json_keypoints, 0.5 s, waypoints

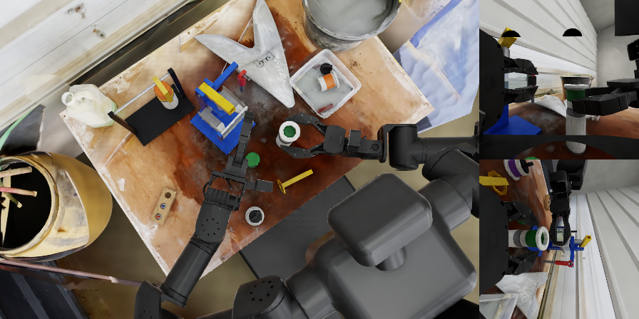R 329 -53 119, 70 69 -17, 70 -71 1, 75. L 418 11 169, 66 -75 0, -1 0 -100, 33. Camera 226 175 1210, 10 -7 -99, -57 -82 0
{"right": {"points": [245.3, -136.3, 139.3, 296.2, -19.7, 118.4, 362.7, -86.9, 119.1]}, "left": {"points": [338.3, 100.7, 169.7, 417.5, 10.7, 142.6, 417.8, 10.6, 195.7]}}

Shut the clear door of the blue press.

{"right": {"points": [244.1, -136.3, 145.3, 294.7, -19.7, 123.2, 361.4, -87.2, 123.5]}, "left": {"points": [338.5, 100.7, 169.5, 417.6, 10.6, 141.7, 417.8, 10.5, 196.1]}}
